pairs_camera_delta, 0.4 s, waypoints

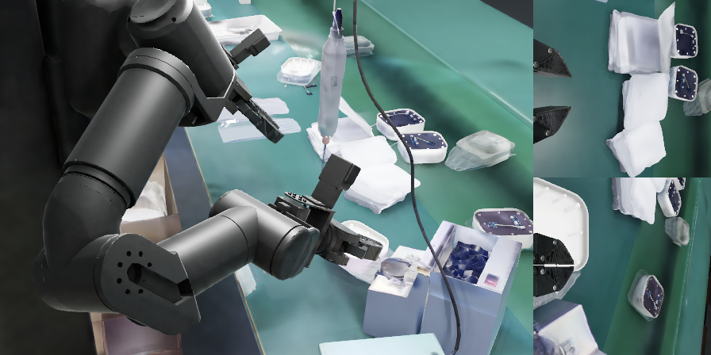R 187 124 1139, 64 20 74, 64 39 -66, 3. L 16 -95 1395, 64 56 53, 25 50 -83, 35. Camera 754, 0 -86 -51

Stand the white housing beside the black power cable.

R: position x=-4 y=+19 z=-2 rotation rx=-0.5 ry=+0.0 rz=+0.3 grip=-3 | L: position x=-39 y=-10 z=+25 rotation rx=-0.3 ry=-10.9 rz=-5.8 grip=-1
